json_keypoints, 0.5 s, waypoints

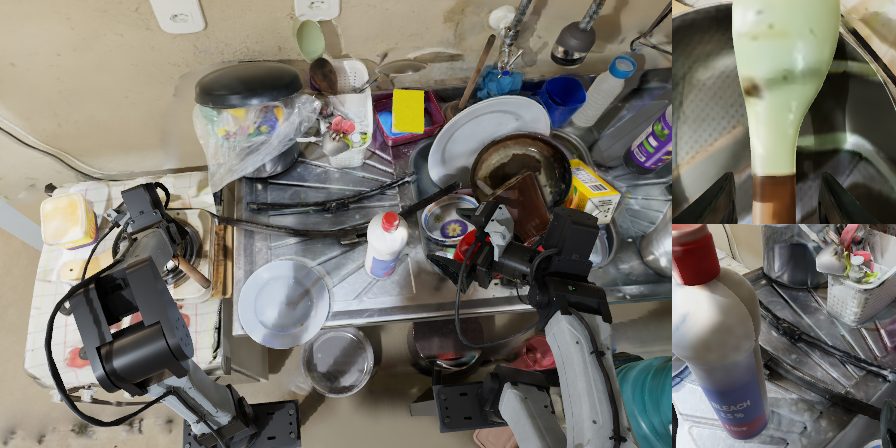R 263 -158 188, 59 72 -35, 77 -64 -2, 97. L 376 405 10, 34 38 -86, 74 -67 0, 40. Camera 3 46 884, 40 -2 -92, -9 -100 -1
{"right": {"points": [191.8, -245.2, 230.7, 218.1, -121.2, 189.1, 307.9, -195.8, 187.2]}, "left": {"points": [335.1, 358.4, 112.5, 398.6, 384.5, 9.7, 354.2, 424.6, 9.8]}}

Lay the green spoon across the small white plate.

{"right": {"points": [191.8, -245.2, 230.7, 217.6, -120.8, 189.1, 308.3, -196.2, 187.3]}, "left": {"points": [331.0, 357.5, 106.2, 395.1, 384.6, 4.1, 351.2, 424.2, 4.2]}}
